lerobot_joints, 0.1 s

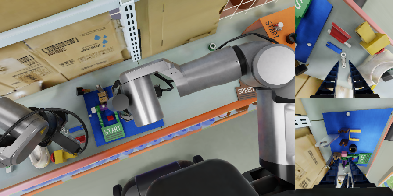R joints -108 -42 84 -106 -89 66 93, 358 59 85, 20 23 -95, -98 4 -20, 28. L joints -91 83 -87 -112 -83 -72 5, 349 282 35, 0 2 -100, -59 80 1, 28. Camera 205 11 846, 18 -6 -98, -33 -94 0
{"right_j1.pos": -108.0, "right_j2.pos": -42.3, "right_j3.pos": 83.8, "right_j4.pos": -106.0, "right_j5.pos": -89.3, "right_j6.pos": 65.8, "right_j7.pos": 92.9, "right_grip.pos": 28, "left_j1.pos": -90.5, "left_j2.pos": 82.9, "left_j3.pos": -87.2, "left_j4.pos": -112.4, "left_j5.pos": -83.1, "left_j6.pos": -72.5, "left_j7.pos": 4.5, "left_grip.pos": 28}

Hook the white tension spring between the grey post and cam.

{"right_j1.pos": -108.0, "right_j2.pos": -42.3, "right_j3.pos": 83.8, "right_j4.pos": -106.0, "right_j5.pos": -89.3, "right_j6.pos": 65.8, "right_j7.pos": 92.9, "right_grip.pos": 27, "left_j1.pos": -90.2, "left_j2.pos": 82.5, "left_j3.pos": -87.3, "left_j4.pos": -111.8, "left_j5.pos": -82.8, "left_j6.pos": -72.2, "left_j7.pos": 5.0, "left_grip.pos": 33}
